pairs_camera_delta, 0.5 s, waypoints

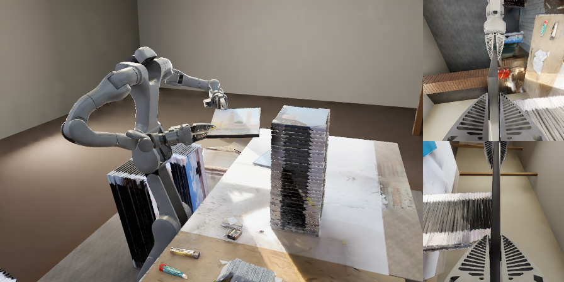R 8 -59 1828, 96 -20 18, -11 -91 -40, 22. L 76 -165 2036, 15 38 -91, 11 91 40, 21. Camera 1095, 0 -94 -34

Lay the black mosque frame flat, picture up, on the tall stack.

R: position x=+91 y=-76 z=-7 rotation rx=-4.0 ry=+4.1 rz=-3.2 grip=-10 | L: position x=+128 y=-61 z=-17 rotation rx=-4.8 ry=-3.6 rz=-6.7 grip=-5
